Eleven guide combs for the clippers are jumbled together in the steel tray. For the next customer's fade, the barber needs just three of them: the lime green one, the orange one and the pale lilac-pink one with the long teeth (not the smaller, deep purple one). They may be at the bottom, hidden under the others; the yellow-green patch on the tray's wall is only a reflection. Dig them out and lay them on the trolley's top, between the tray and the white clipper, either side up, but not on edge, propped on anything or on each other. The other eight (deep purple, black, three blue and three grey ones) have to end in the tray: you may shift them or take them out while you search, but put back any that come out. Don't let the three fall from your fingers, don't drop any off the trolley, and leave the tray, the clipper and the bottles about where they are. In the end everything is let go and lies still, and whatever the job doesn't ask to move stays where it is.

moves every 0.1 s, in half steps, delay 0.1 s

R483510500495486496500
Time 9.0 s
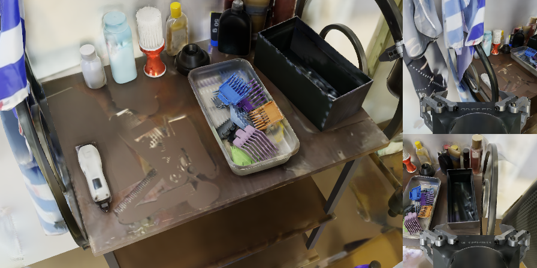C554 R579626382476584548589500545103e685545324 L430619304504556583600503494102e477590168

R466520500493472491500
R460524505491468488500
R460526505491466488500
R459524506491466488500e441442538
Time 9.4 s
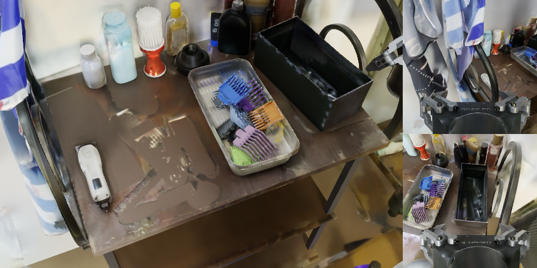C554 R572630381472588539579498561103e680540329 L430619304504556583600503494102e477590168

R460526505490468488500e427422535
R465524508492468486500
R467524509492468486500
R465524508492468486500e392416522
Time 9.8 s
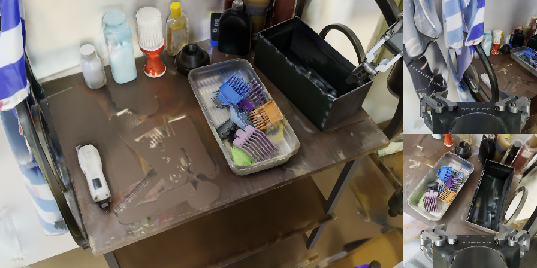C554 R564635380471592525561498579103e666528336 L430619304504556583600503494102e477590168

R466522511493468485500e389430523
R466524511495468485500
R464524510495468485500
R460526505497468486486e399474525
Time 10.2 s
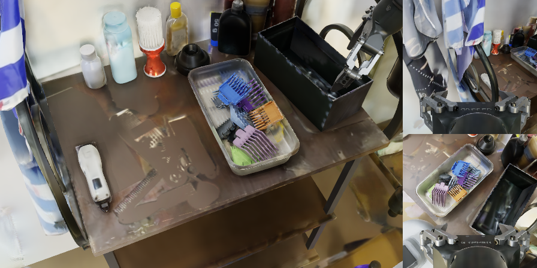C554 R556640380475596513540498592103e646516341 L430619304504556583600503494102e477590168

R459524508501466485486
R462526505502466484480
R460526505499468485487e390484509
R456524503501466485483e379478498
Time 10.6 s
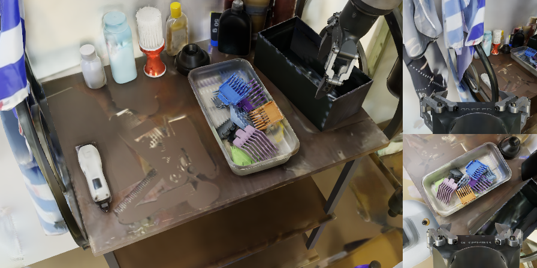C554 R549645380482598507516496599085e628514346 L430619304504556583600503494102e477590168

R462524512504466484488
R461524507501466485483
R462526505499468485488e411512504
R464522504501468485482e416514501
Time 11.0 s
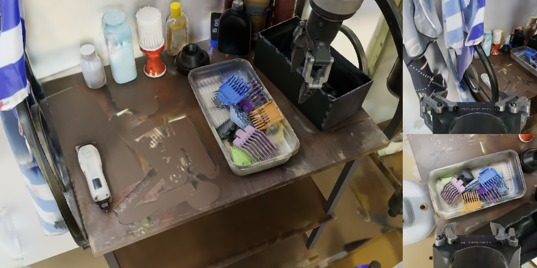C554 R541649381491600504491495599067e608513347 L430619304504556583600503494102e477590168

R470522506503466486488
R477528504501478492490
R484530503499492496495
R490528503e498530523
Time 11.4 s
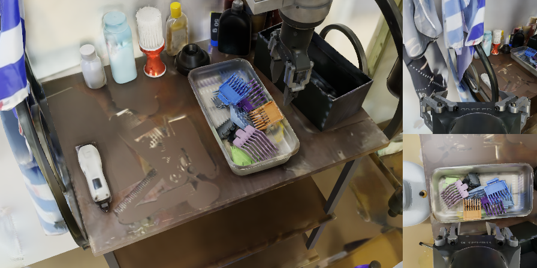C554 R536654382498600504472496596052e596516347 L430619304504556583600503494102e477590168

R493522502e505528521
R492518499
R493512502500498500500
R495510502
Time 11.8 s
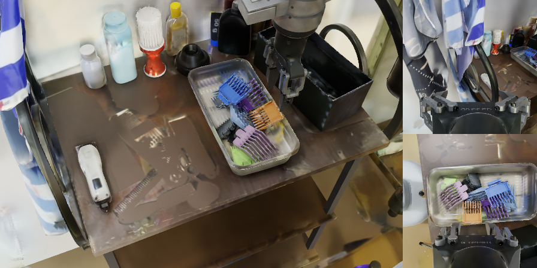C554 R535658382499600503472496596050e595520351 L430619304504556583600503494102e477590168

R496510501
R496512501e504516512
R496512501e504516512
R494508500
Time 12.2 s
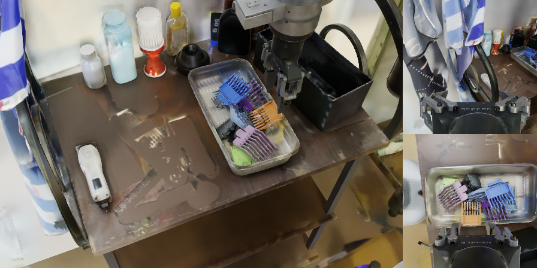C554 R535660382499600503471496596050e595522352 L430619304504556583600503494102e477590168

R497504501
hold
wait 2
R499522497
R498546495
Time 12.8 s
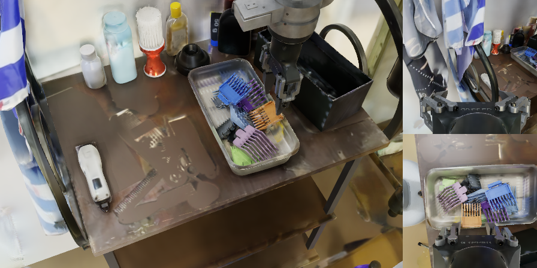C554 R534662382499600504471496596050e595524353 L430619304504556583600503494102e477590168

R499546491
R499534496
R497514501500498500466
R500506500500498500466
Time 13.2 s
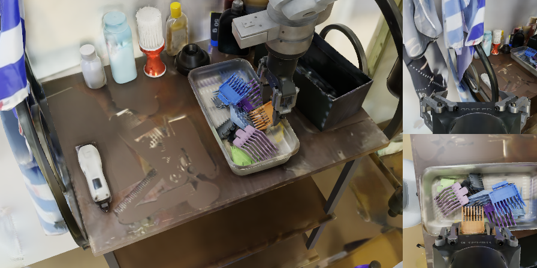C554 R534669382499600504471496596048e593528355 L430619304504556583600503494102e477590168

R500500500500500500471
R502500501500500500471
R502500501500500500471
R500486500
R500474500
R499454502e516476491
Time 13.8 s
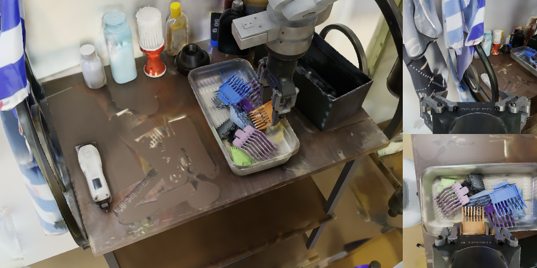C554 R534668382499600503470496595045e593528355 L430619304504556583600503494102e477590168

R499440502e520470486
R497458501
R499484502
hold
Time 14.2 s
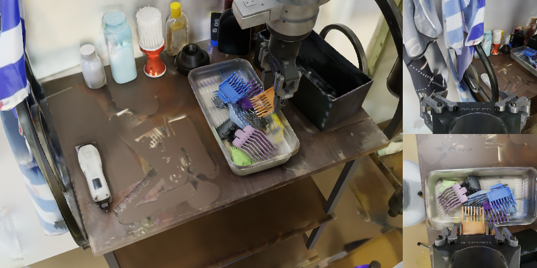C554 R533660382499600504471496595045e596523353 L430619304504556583600503494102e477590168

hold
hold
R473502486497502509490
R446506472493504519490
R431508462491506524490
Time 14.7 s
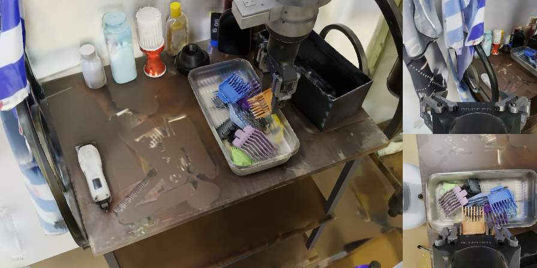C554 R530660380495600503472496596045e597524353 L430619304504556583600503494102e477590168

R431508462491506524490
R431506462491504524490
R433508463491504524490
R433508463491506524490
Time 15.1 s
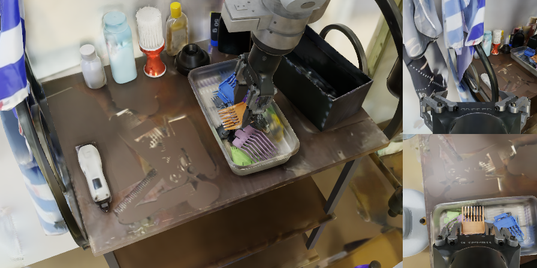C554 R516661373478597498476497597045e600529357 L430619304504556583600503494102e477590168

R433508461491506524490
R433506461494504523490
R433506461494504523490
R432506460493504525490
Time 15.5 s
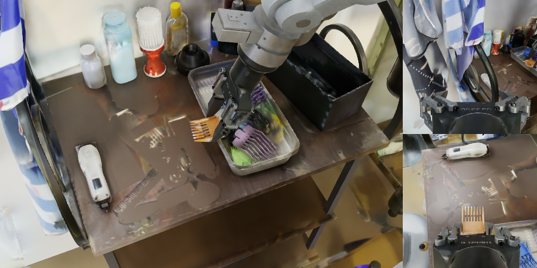C554 R502663367461592495480497598045e602536360 L430619304504556583600503494102e477590168

R433508461493506525490
R435512461492506527490e518572526
R435514461491506531490e522586527
R452514469491506524490
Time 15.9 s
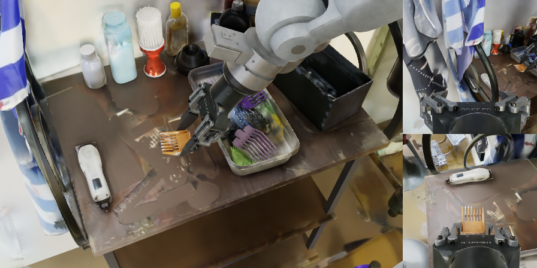C554 R487664360444583493484498599045e603546364 L430619304504556583600503494102e477590168

R472528477494502511490
R483536489
R488540493e499558508
R491534497e505556508
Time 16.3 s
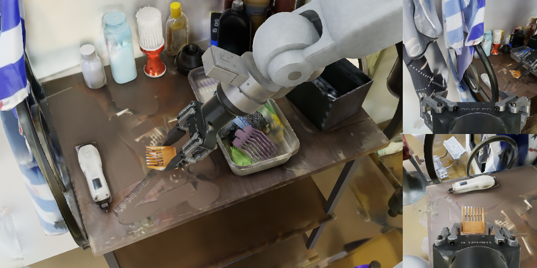C554 R482670356438578491486500599045e603556366 L430619304504556583600503494102e477590168

R489524496499502504490
R489518500
R494514500
R496512499
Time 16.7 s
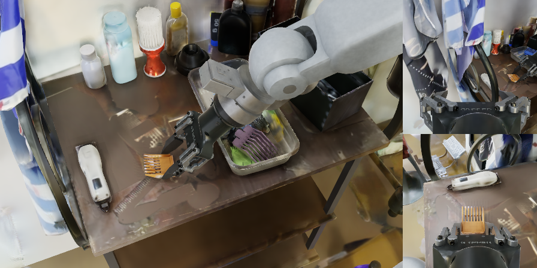C554 R480674355437577491486500599045e604564367 L430619304504556583600503494102e477590168

R498512499
R498512499e504522501
R499512502e506522502
R499510502
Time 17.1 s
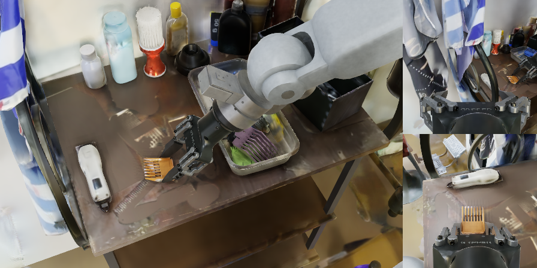C554 R480677355437577491486500599045e603566367 L430619304504556583600503494102e477590168

R499508504
R497504501499502502514
R499502502500500500513
R500502500500500500512
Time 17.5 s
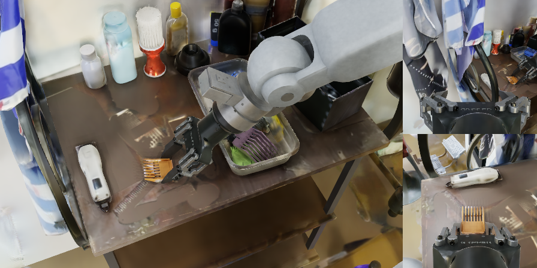C554 R480678355437577491486500599050e604568368 L430619304504556583600503494102e477590168

hold
hold
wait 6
R516468502500502500500
R530434505501506498500
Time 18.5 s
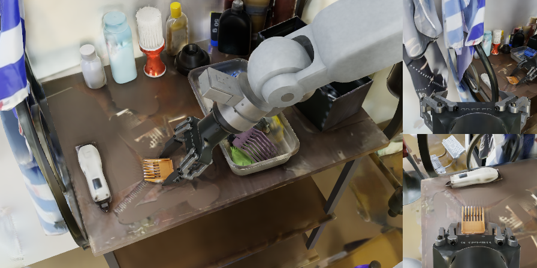C554 R481678355437577491487500599057e605567368 L430619304504556583600503494102e477590168

R543412511504520495500
R550412508507532494500
R555442497507534492500
R551468495508532490500
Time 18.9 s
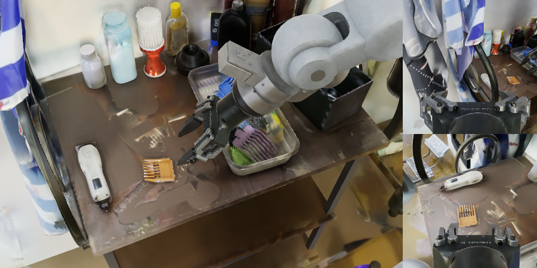C554 R489664359440580506505497600057e614558367 L430619304504556583600503494102e477590168

R553488494506532489500e502468494
R558492500506534489500e498466495
R563496504507534488500
R562498499507534488500
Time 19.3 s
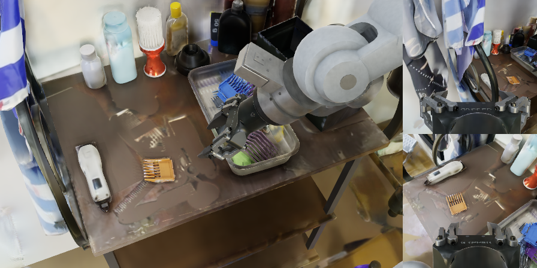C554 R501661360450583524530490595057e616553366 L430619304504556583600503494102e477590168

R561496501506534489500
R558496500504532489500
R534498500503518492500
R526496499502516494500
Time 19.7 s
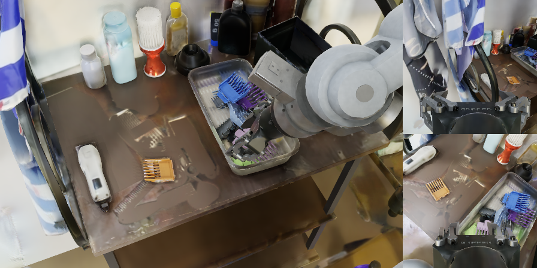C554 R514662362465586537550484585057e615552366 L430619304504556583600503494102e477590168

R535498504503524492500
R530498500503522492500e490514503
R518506504502512494500e496522505
R509514503499506497500
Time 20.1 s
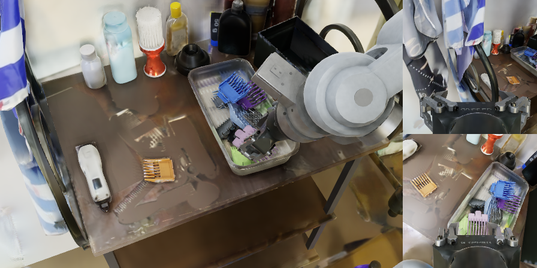C554 R520661363475586544561479576057e613553366 L430619304504556583600503494102e477590168

R508514507499506497500
R507512509501506498500
R506510507
R507510505500504500500
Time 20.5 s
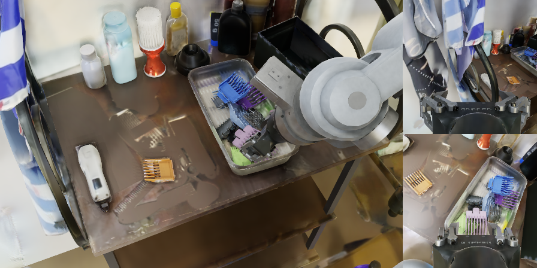C554 R522664364478587545563478574057e612556367 L430619304504556583600503494102e477590168

R504508506
R506508507499504497500
R506508507
R502504505
